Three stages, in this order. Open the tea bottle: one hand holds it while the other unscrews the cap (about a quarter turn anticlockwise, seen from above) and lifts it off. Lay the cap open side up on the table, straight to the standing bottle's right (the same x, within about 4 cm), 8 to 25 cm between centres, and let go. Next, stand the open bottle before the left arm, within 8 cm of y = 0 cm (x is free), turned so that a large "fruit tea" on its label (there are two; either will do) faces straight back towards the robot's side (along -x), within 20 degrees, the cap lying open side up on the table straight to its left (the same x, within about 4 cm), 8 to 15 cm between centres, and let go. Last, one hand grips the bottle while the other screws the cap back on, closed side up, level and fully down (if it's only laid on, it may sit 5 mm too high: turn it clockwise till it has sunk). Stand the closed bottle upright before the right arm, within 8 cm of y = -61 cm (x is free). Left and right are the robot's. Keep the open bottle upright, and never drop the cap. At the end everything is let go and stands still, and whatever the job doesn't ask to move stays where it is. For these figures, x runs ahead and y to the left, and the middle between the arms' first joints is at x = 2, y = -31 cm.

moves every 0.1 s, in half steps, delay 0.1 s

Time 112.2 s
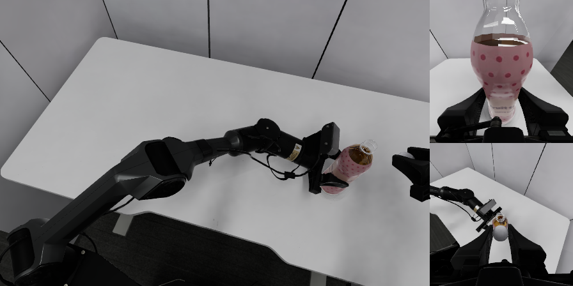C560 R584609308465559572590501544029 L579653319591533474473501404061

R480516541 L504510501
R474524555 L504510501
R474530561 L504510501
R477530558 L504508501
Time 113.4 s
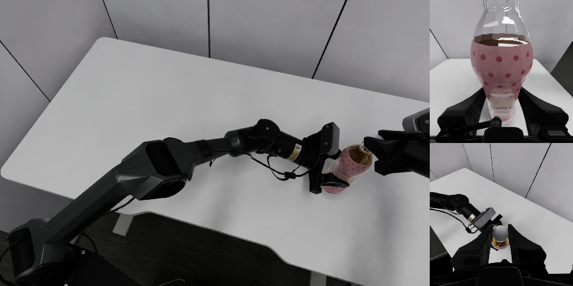C560 R578616321465559573590500543029 L580653319591532474473500404061

R499524504 L501506498
R501526502 L499506498
R501526502496506501490 L499506498501496502490
R502524499496514501490 L501506498501492502490
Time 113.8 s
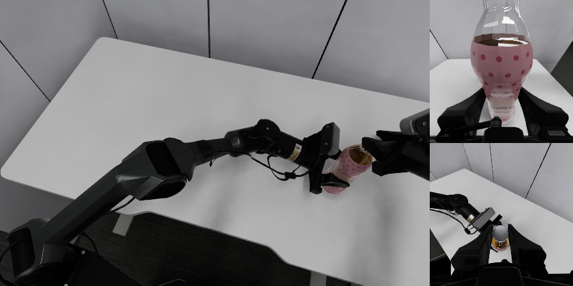C560 R578617322466558574591500542029 L580653319591532474473501404061

R502522501496528501490 L499506498499486502490
R504518501498540501490 L499506498499482502490
R504518499496546501490 L499506496499480502490
R504518499496548501490 L499506496499478502490
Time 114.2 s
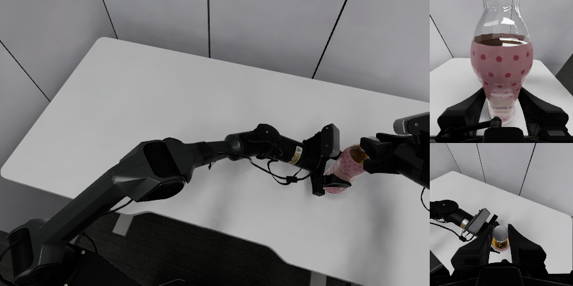C560 R579619322479558579597501526029 L580653320593532482481500402061

R501516498496546501490 L499506496499478502490
R499514498496546501490 L497506497499478502490
R498518494494538500490 L497506497499478502490
R497514497496530501490 L496506495499486502490
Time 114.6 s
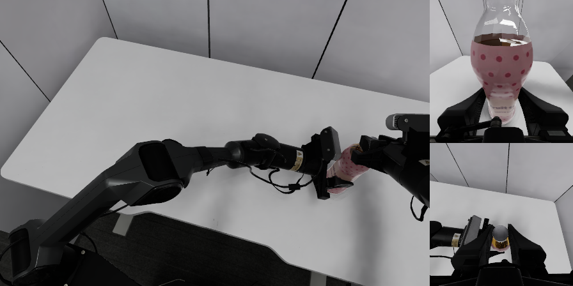C560 R579619322500558581600501498029 L581653320595532494493501400061

R496518495496526501490 L498506494499486502490
R496516495496524499490 L498506494499490502490
R498516494496530499490 L498506494499488502490
R498518494494540500490 L496506495499484502490
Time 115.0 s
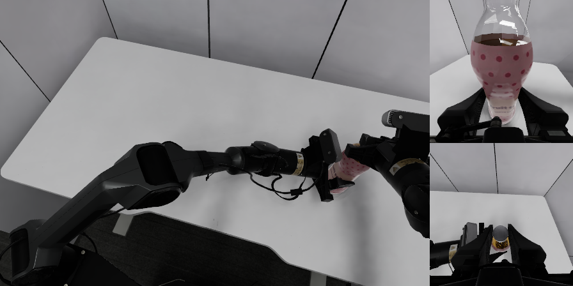C560 R580619322514558581598502482029 L581653320595532501501501400061

R500518494494546502490 L496506495499480502490
R503516495496552501490 L497506497497476503490
R501516498496548499490 L498506499497476503490
R501516498496546499490 L496506499497478503490
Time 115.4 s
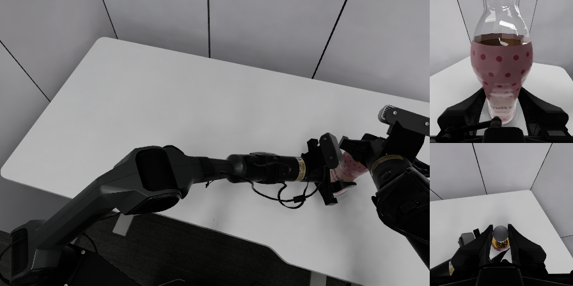C560 R580619321534558574591502458029 L581653320594531511511502401061

R499516498496538499490 L496506499497482503490
R498516499496534501490 L494506500497484503490
R498516499496530501490 L494506500497486503490
R496516499496530501490 L494506500497486503490
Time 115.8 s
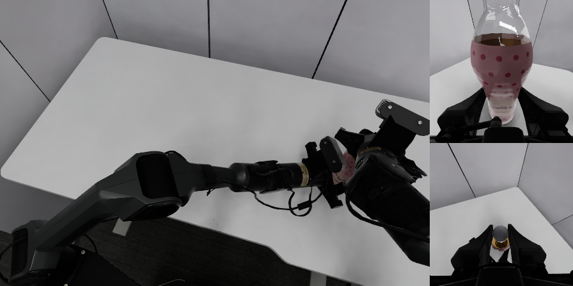C560 R581619321549558565580501439029 L581653320593531521521501402061

R496516499496530501490 L494506500497486505490
R495516497498532501490 L493506498497486505490
R500500500500500500490 L500500500500500500490
R500500500500500500490 L500500500500500500490
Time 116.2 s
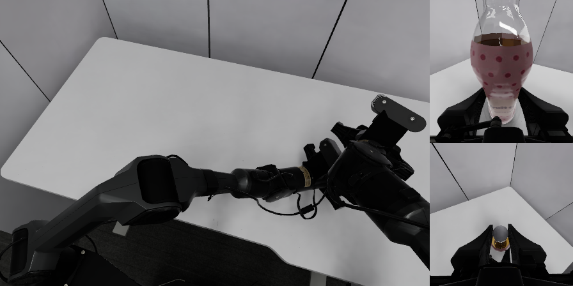C560 R581619321557558558572499431029 L581653320591531527528501404061

R498504501
hold
R499502502
R499502502
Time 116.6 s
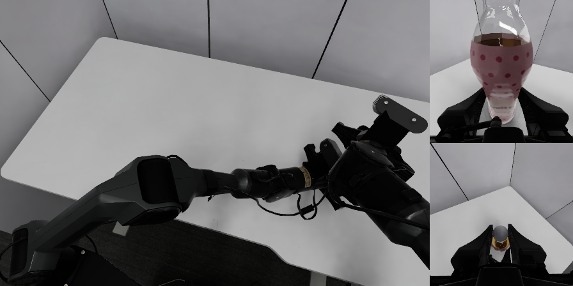C560 R581619321557558558572500430029 L581653320591531527528501404061

R501500502498500499540 L499496502500500500539
R502496501499500498540 L499494504500500500539
R502496501499500498534 L499492504500500500531
R503494503499500498514 L500484506501498498511
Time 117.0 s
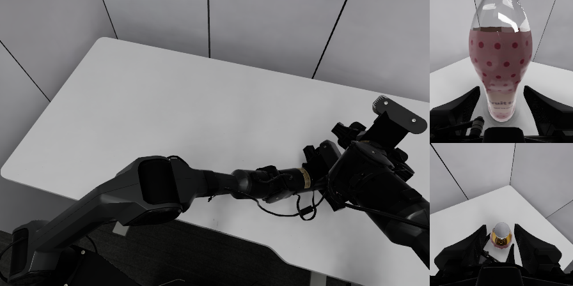C560 R581619321556559558571500430061 L581655320591533526528501404093

R503494503 L502476506
R503494503 L502476508
R498488499499494496500 L488472503
R490482494499490498500 L477468500
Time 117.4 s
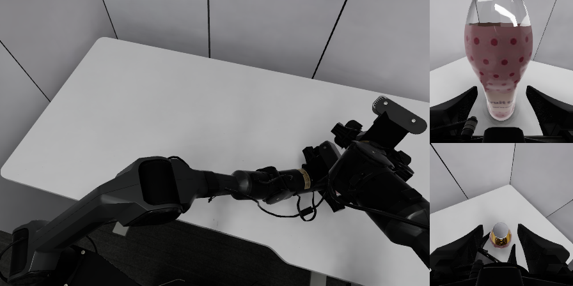C560 R581620321556560557572500430069 L581656319590534527528500404098

R482468480499480498500 L452458493
R473460470499472498500 L440442488504500493500
R476466473499474498500 L447436490504500491500
R478470475499476498500 L454438492503500489500
